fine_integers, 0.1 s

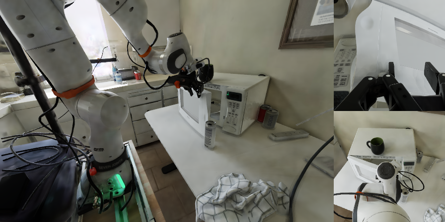R 504 135 281, 43 15 -89, -30 95 2, 47. Camera 52 -469 537, 36 83 -42, 90 -43 -9
50433,13498,28104,-4029,26415,1241,4746

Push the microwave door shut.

59106,11929,27679,-3514,25870,1005,4729
